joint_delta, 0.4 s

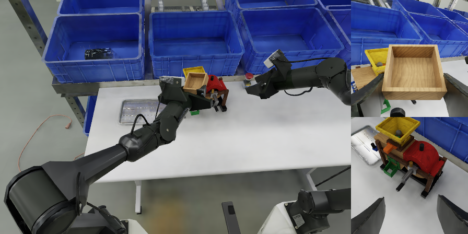R joints -7 77 -62 49 52 -70, 357 -193 251, 56 53 -64, 68 -73 0, 59. L joints -49 77 -47 -48 -19 27, 324 20 287, 83 -53 -19, -48 -84 26, 61. Camera -137 126 733, 62 -7 -78, -11 -99 0

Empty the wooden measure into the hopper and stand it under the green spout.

R500500500500500500501 L410691483257303589489
